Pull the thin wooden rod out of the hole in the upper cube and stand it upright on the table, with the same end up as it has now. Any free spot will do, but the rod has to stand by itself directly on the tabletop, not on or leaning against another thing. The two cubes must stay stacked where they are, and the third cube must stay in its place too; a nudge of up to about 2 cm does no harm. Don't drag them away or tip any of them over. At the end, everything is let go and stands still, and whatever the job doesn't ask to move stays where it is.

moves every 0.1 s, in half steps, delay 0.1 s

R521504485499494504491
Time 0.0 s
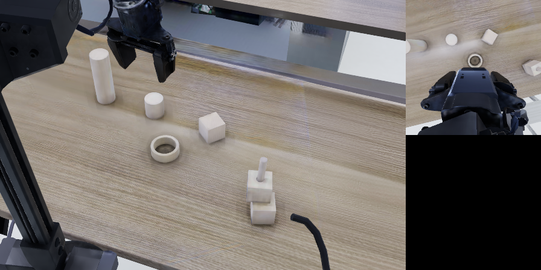C545 R482602385513599505417508555056

R542512468497490505490
R561512458497494505494
R566512454498498506500
R564512455498502506500
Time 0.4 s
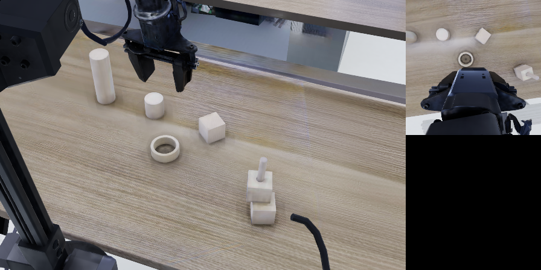C545 R490604380510599503411507545047

R564512453498500506500
R564514453498500506500
R565514451499502504500
R542508468
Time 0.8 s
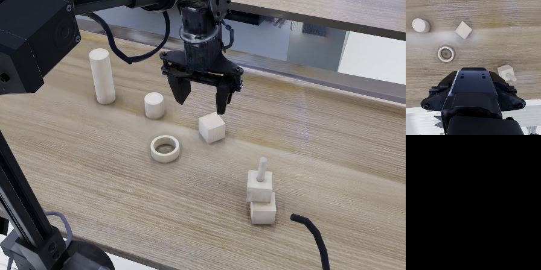C545 R502606372506600502408505538047

R542512468499502504500
R547518463498496506500
R555520459498502506500
R542516466499504504500
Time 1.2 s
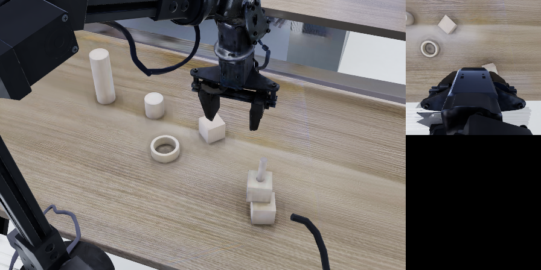C545 R511607366505600503406504534047

R529524477497502503500
R519530484497500505500
R514532487497500505500
R510528486498500506500
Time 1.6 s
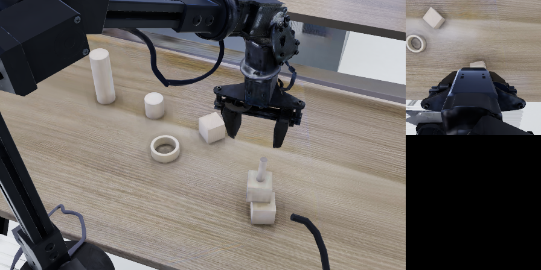C545 R516610362504600502405503531047

R507524488
R505520491497502503500
R502518494
R499520496
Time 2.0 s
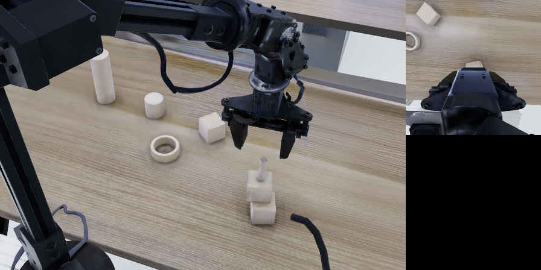C545 R518613361503600502404502529047

R499522496
R499524496
R499518496
R497510495
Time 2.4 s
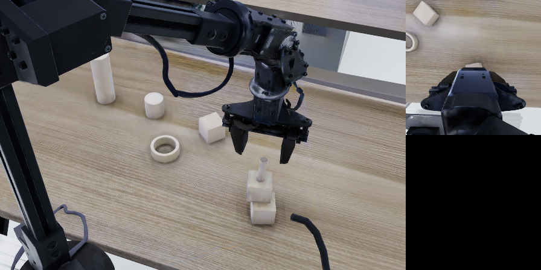C545 R518615361503600502404502529047

R497506495
R499508496
R499508496
R499506496
R499506496
R499506496
R499506496
R499506496
R497506495
R499504498
hold
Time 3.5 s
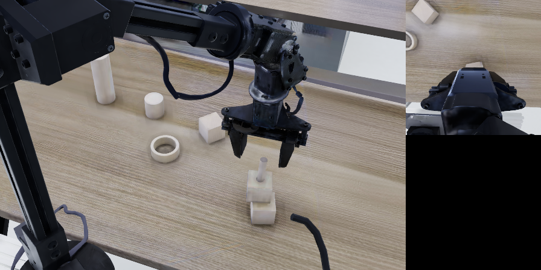C545 R518616361502600501404501529047

hold
hold
R501514496500502500482
R502522494500502500482
R498524491499500502490
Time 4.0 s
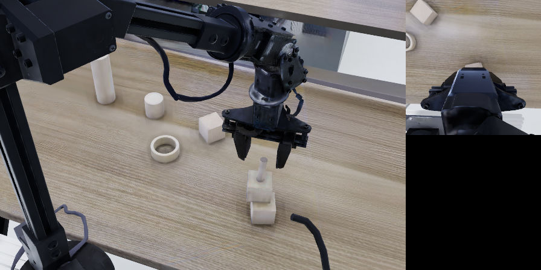C545 R518618361502600501405502530035

R500514494
R499512498
R500514500
R498516499
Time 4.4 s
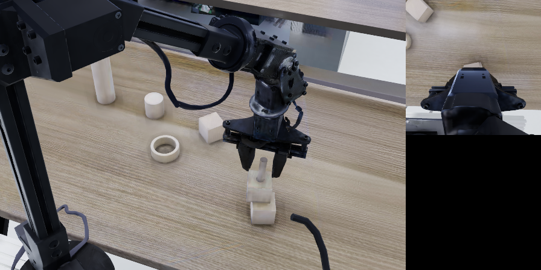C545 R518621360502600501405502530029

R499512498
R499510498
R500512500
R498508499
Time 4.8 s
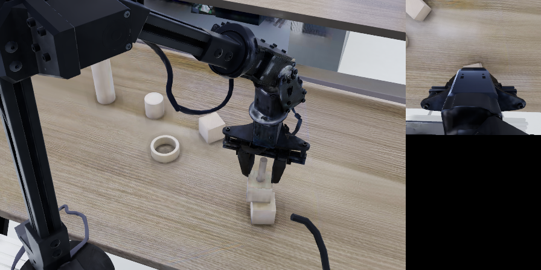C545 R518623359502600501405502530029

hold
hold
hold
R498500499500500500471
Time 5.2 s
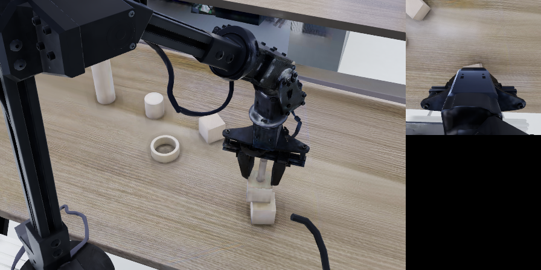C545 R518624359502600501405502530029

R498500499500500500472
R501492502501500498485
R501484502502500499494
R501480502502500499494
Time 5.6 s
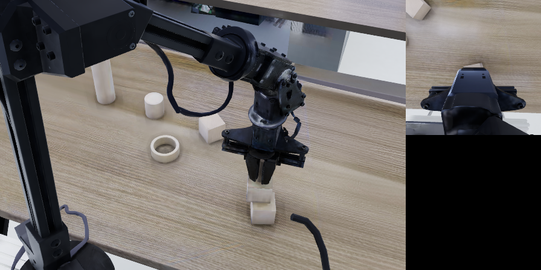C545 R518624359502600501405501530008

R503480503502500499494
R500480500
R501478502
R502476501
R501474502
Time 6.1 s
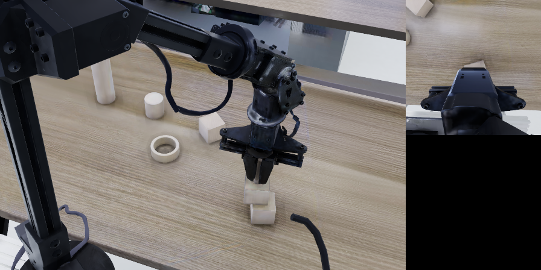C545 R517622358500600500405500530008

R501468502
R501466502
R501474502
R503484503
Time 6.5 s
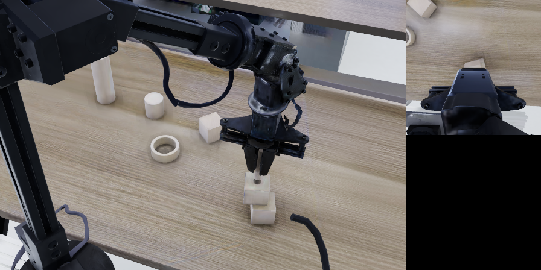C545 R517618358500600500405500530008

R501490502
R501492502
R501492502
R501492502
R501492502
R501492502
R500494500
R500496500
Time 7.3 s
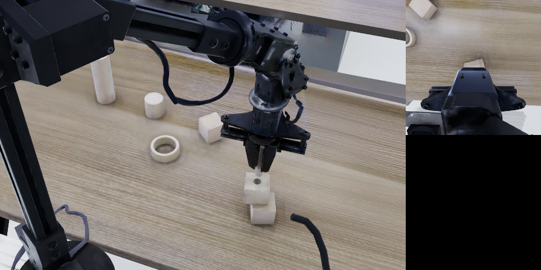C545 R517617359500600500405500530008

hold
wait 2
R475496508
R450496516
R432500521
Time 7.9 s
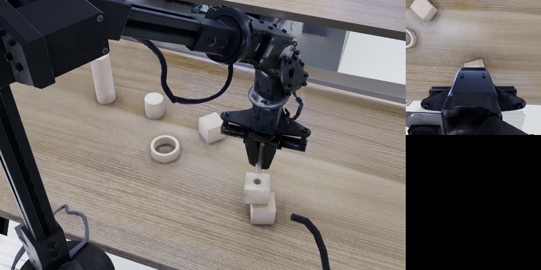C545 R517616359502600502405501531008

R421508524498494499494
R423510525498494499494
R431526525500492500494
R442540522500492500494
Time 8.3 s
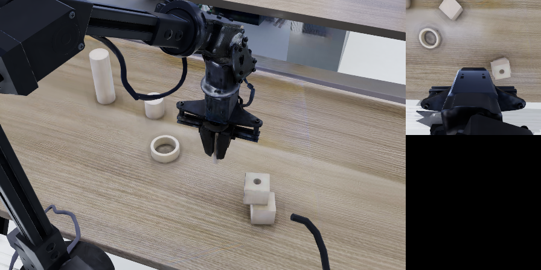C545 R503617364500600501406500533008

R450546516498494499494
R464534509498494499494
R479536503498494501494
R489538501
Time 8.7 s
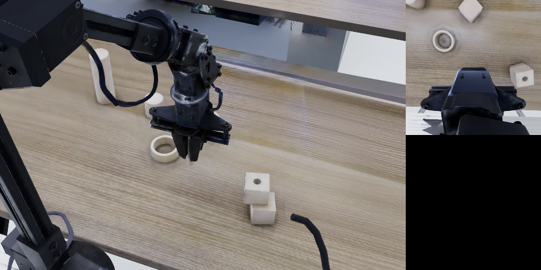C545 R496622367502600503405501531008

R490538497
R490532499
R490528499
R492522500
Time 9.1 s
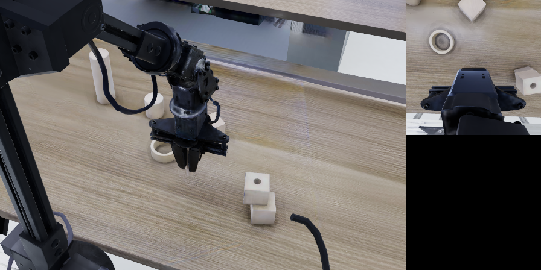C545 R496627367502600503405501530008

R492520498
R494520500
R494524498
R492522498
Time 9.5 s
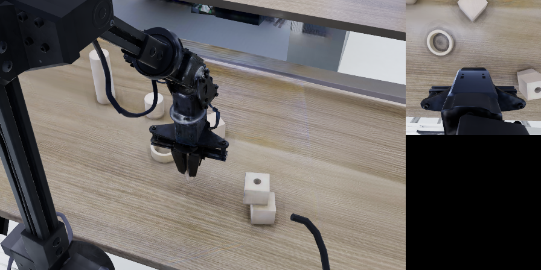C545 R496630367502600503405501530008

R492516498
R494510498
R494508498
R494506498
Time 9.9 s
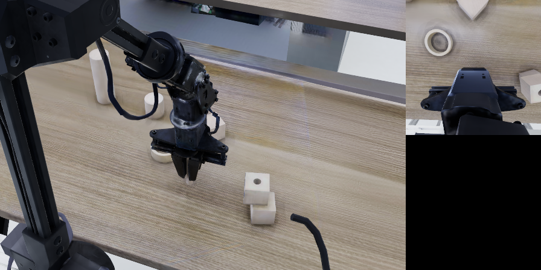C545 R496632367502600502405501530008

R494506498
R494508498
R494508498
R494506498
R494506498
R494506498
R494508498
R494508498
R494506500
R496504501
R496504499
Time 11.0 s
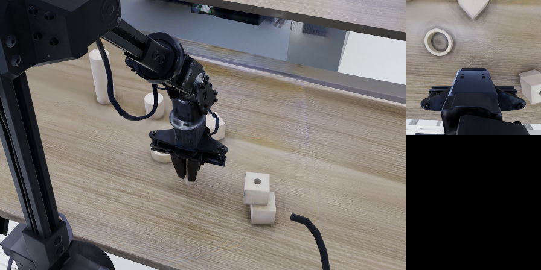C545 R495632367502600502405501530008

R496504499
R496504499
R496504499
R496504501
R496504501
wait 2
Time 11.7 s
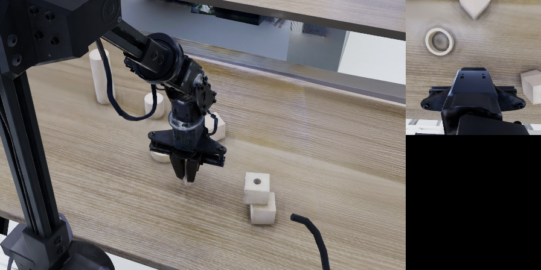C545 R495632367501600502405501530008

hold
R500506500
R500510500
R500512500
R499512498
R499512498
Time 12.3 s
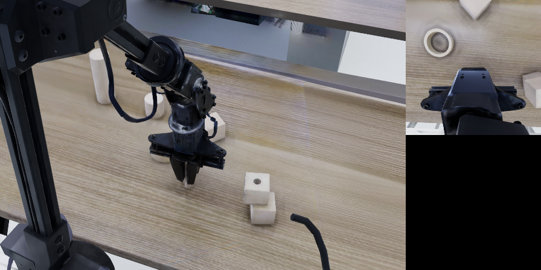C545 R495634367501600502405501530008

R501512498
R500512500
R500500500
R500500500
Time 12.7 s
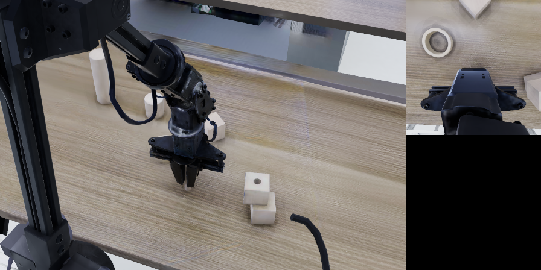C545 R495635367501600502405501530008

hold
hold
R500502500500500500514
R500502500500500500510
R500502500500500500507
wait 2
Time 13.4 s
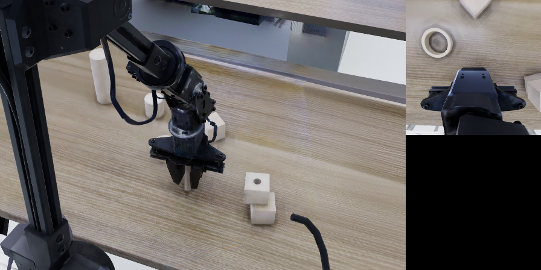C545 R495636367501600502405501530017

hold
R500492500500500500513
R500484500500500500513
R500458500500500500518
R500438500500500500511
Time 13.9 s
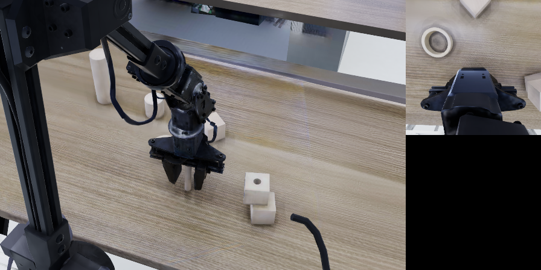C545 R494635366500600500405500530031

R503424505503500497506
R505422505
R504440507
R505456505
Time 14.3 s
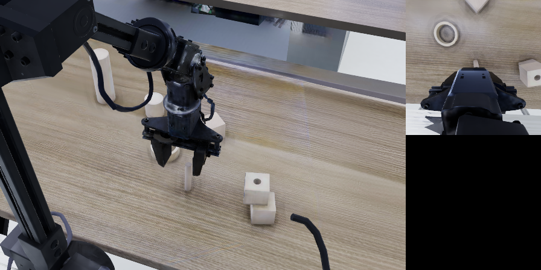C545 R493624365499600499405499531040

R503476503
R503486503
R502492501
R502492501
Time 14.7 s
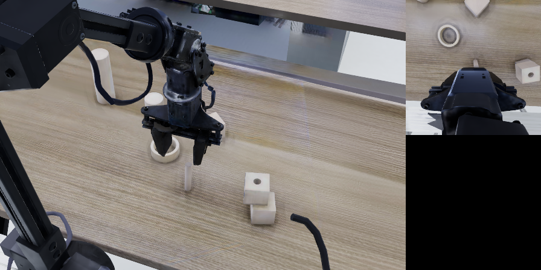C545 R493621366499600499405499531040

R502492501
R502492501
R502492501
R502492501
R502492501
R502492501
R501494502
R502496501
hold
